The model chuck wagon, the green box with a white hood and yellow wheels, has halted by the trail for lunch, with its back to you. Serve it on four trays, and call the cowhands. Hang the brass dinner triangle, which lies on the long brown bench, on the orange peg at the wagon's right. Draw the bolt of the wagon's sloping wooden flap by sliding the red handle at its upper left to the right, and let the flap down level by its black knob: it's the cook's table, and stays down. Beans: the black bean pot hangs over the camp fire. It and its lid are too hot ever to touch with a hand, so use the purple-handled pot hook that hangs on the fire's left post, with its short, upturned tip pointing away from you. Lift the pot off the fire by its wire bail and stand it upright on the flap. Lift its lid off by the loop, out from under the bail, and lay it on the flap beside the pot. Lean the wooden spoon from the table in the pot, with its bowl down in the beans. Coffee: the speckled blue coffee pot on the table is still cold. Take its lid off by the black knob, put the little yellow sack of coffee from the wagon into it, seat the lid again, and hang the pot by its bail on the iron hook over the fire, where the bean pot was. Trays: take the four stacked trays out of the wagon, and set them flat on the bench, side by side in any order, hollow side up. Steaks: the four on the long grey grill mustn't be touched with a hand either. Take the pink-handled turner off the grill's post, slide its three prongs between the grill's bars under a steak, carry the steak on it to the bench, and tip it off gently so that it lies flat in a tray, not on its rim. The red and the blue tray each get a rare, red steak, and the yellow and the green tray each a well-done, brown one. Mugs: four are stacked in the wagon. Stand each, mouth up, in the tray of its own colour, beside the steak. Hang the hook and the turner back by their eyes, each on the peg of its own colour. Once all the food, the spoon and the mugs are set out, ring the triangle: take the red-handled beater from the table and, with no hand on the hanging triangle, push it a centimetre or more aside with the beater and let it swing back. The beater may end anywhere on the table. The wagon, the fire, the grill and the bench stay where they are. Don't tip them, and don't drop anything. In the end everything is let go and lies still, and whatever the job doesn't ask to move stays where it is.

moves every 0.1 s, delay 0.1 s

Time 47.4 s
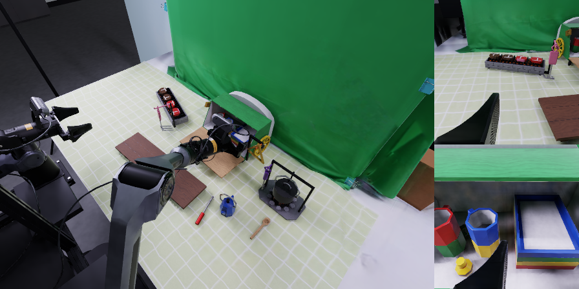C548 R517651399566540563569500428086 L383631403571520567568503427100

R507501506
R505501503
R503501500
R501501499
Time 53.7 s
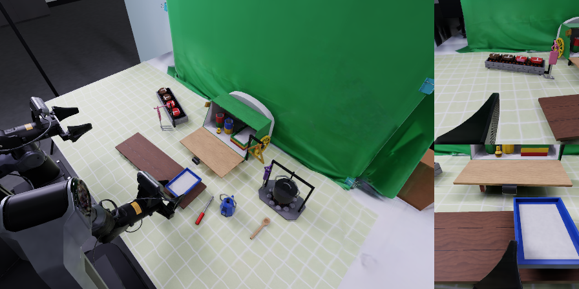C548 R464660349560542568574502433069 L383631403571520567568503427100

R504512497
R504510497
R504507497
R504504497
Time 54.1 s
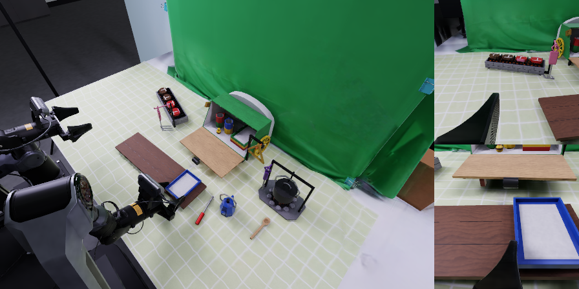C548 R464663350559542568575502434069 L383631403571520567568503427100

R504503496
R504503496
R504502497
R503501498
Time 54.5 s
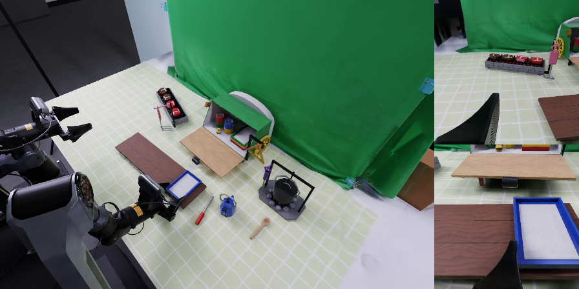C548 R465663349560542568575501434069 L383631403571520567568503427100

R502501498
R501501499
hold
hold
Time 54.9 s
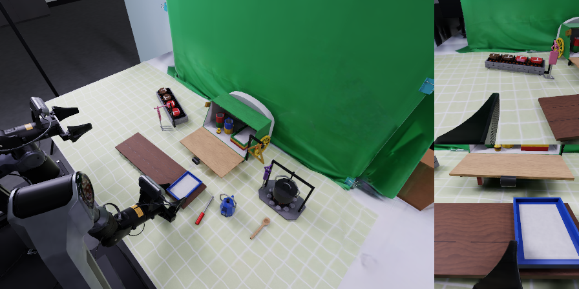C548 R465663349560541568575500434069 L383631403571520567568503427100

hold
R500500500500500500514
R500500500500500500511
R500500500500500500506
hold
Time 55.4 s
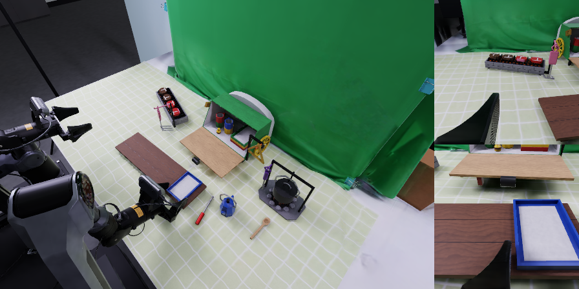C548 R465663349560541568575500434080 L383631403571520567568503427100

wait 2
R501481500
R501462501500501500500
R511464510500503501500
R522477519499506502500
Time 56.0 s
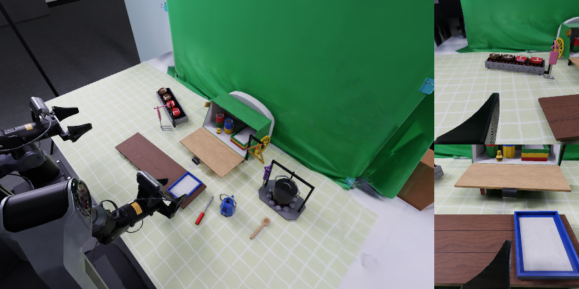C548 R466656349561540569575501433080 L383631403571520567568503427100

R523487524499505503500
R524491527500504502500
R525492529500503502500
R526492532500502501500
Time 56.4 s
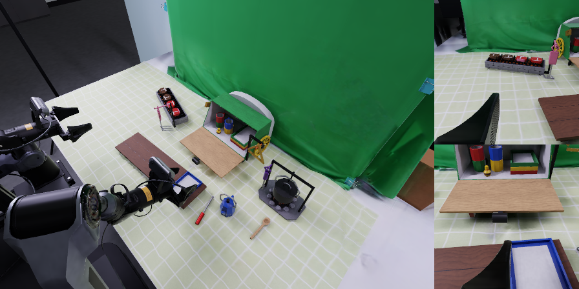C548 R475652356565541563569502427080 L383631403571520567568503427100

R526494533499500500505
R527495534499499500505
R527495533
R527496534499498499500
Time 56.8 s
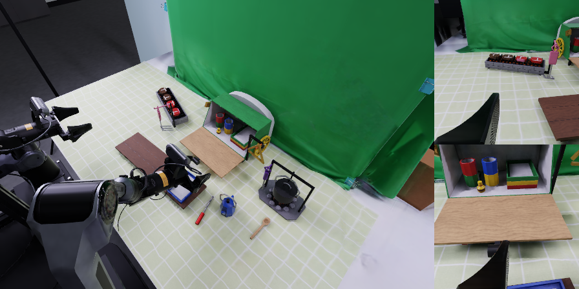C548 R485650366567541561566503425084 L383631403571520567568503427100

R527496534
R526496534499497498500
R527497534499497498500
R527498534499497498500
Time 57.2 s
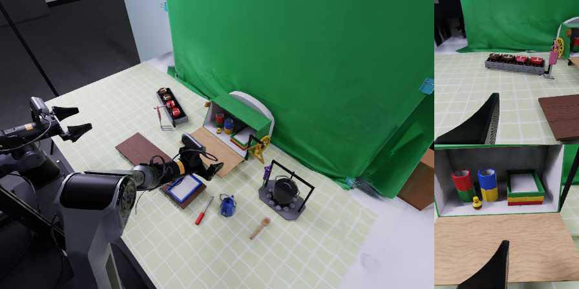C548 R496649376568541561566502425084 L383631403571520567568503427100

R525499532499497499500
R516499524499497499500
R512500520499497499500
R511501519
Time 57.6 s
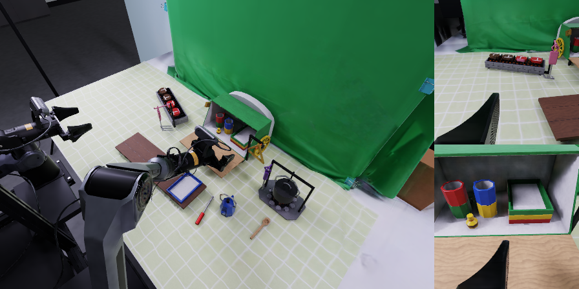C548 R504650384568540561567500426084 L383631403571520567568503427100

R511501518
R510500516
R507499514
R505498513
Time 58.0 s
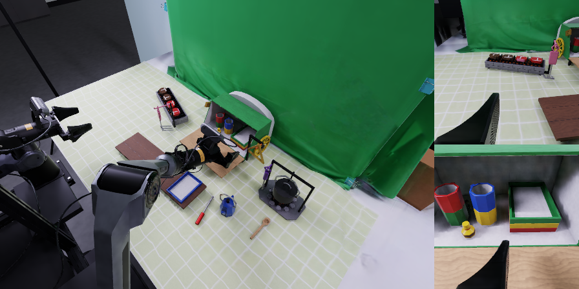C548 R508652388568540561567500426084 L383631403571520567568503427100

R504498512
R504498511
R504498510
R504498510
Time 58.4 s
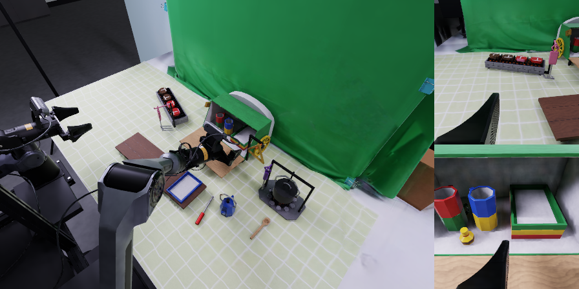C548 R510653391568540562567499426084 L383631403571520567568503427100

R502497508
R500497506
R499497504
R499497504
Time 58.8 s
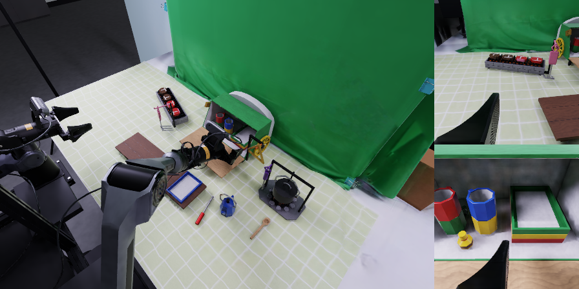C548 R512653392568540562568499426084 L383631403571520567568503427100

R498497504
R498496504
R498497504
R499497503
R500498501
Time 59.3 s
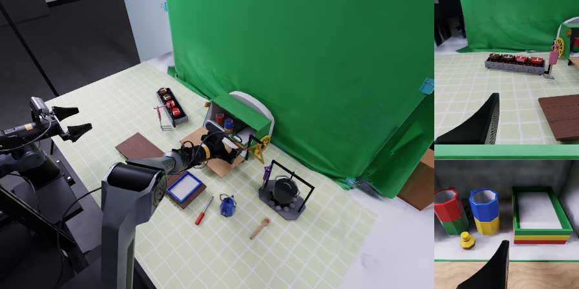C548 R511652393567541562569499427084 L383631403571520567568503427100

hold
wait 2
R507502506
R514504512
R513505511
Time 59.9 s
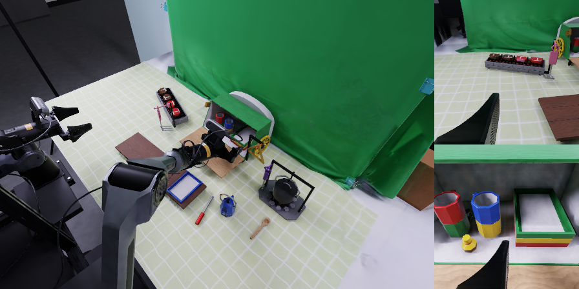C548 R512652394567540563569500427084 L383631403571520567568503427100

R512506509
R511505509
R507503507
R507502507
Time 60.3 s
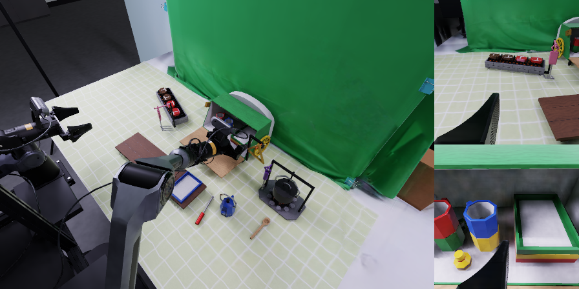C548 R516653398567540563569500427084 L383631403571520567568503427100

R507502507
R507503507
R505503504
R503503501
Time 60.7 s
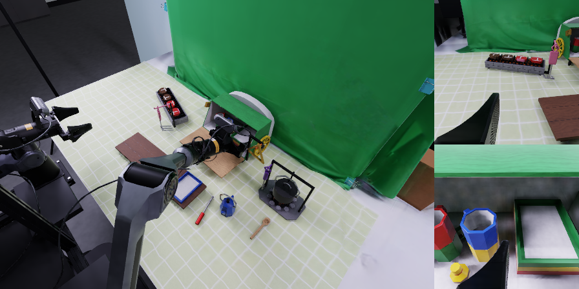C548 R519653400567540563569500427084 L383631403571520567568503427100

R501502500
R500502500
R500502500500501500491
R500502500500501500491
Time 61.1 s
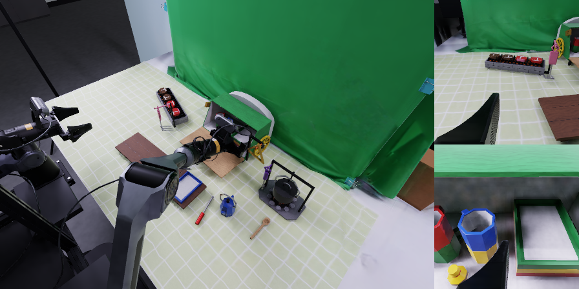C548 R519654400567540563569500427082 L383631403571520567568503427100

R500501500500500500495
hold
hold
hold
R500500500500500500485
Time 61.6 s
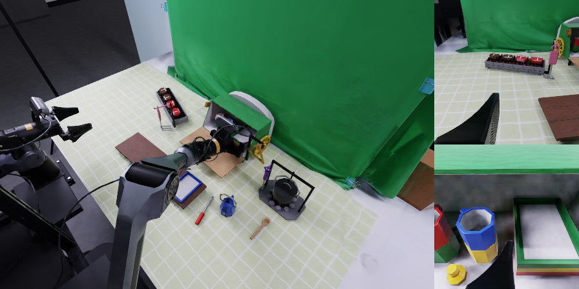C548 R519654400567541562568500427075 L383631403571520567568503427100

R500500500500500500485
R500500500500500500492
R500500500500500500492
R500500500500500500492
R500494500
R500489500
R500490500
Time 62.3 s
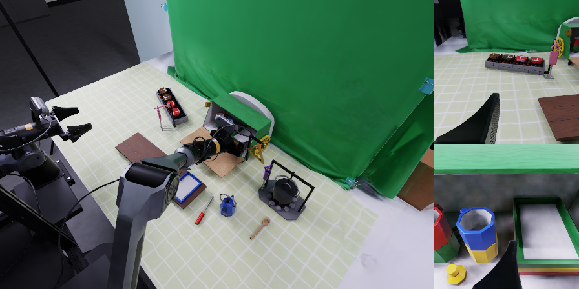C548 R519654400567541562568500427069 L383631403571520567568503427100

R500490501
R500491501
R500491501
R500492501
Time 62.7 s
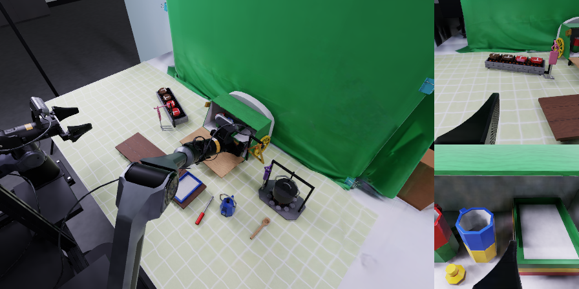C548 R519654400567542562568499427069 L383631403571520567568503427100

R500492501
R500493501
R500495501
hold
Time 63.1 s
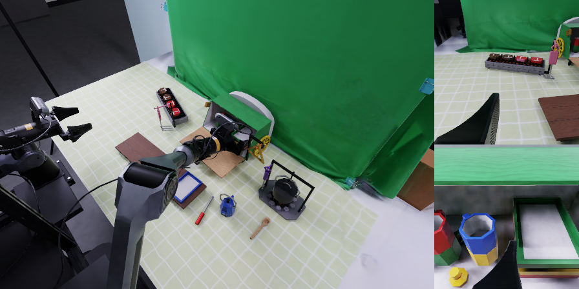C548 R519652400567541562568500427069 L383631403571520567568503427100

hold
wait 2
R489501490
R478501479
R470501472
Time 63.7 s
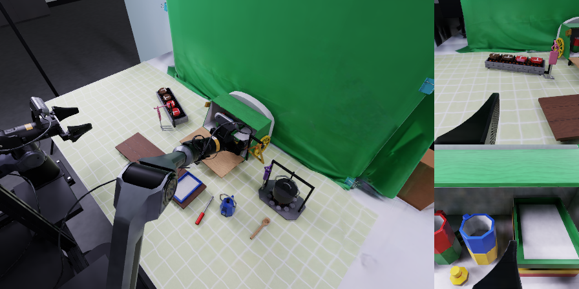C548 R518651398567541562568500427069 L383631403571520567568503427100

R475500480
R474500480
R472500476
R469501471
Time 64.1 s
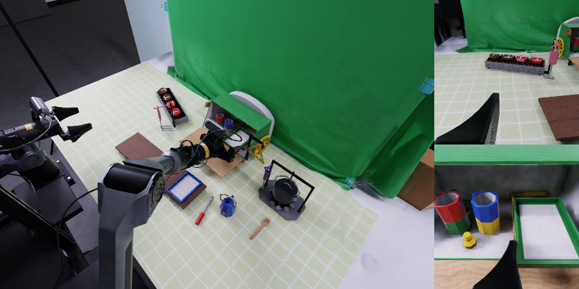C548 R510651391566542562568500427069 L383631403571520567568503427100

R476501480
R475501481
R471501478
R467501473500499499490
